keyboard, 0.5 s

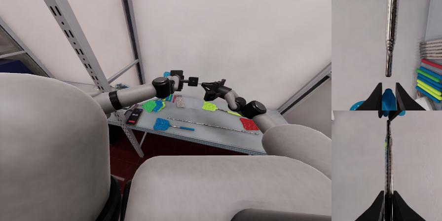R 212 275 470, -63 6 77, 2 -100 10, 9. L 85 278 509, 40 48 78, -7 87 -49, 14. Base. Camera 530, -1 72 70, 100 1 0

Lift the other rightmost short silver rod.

R> x9 L> d5 r2 s4 q1 j1 x14
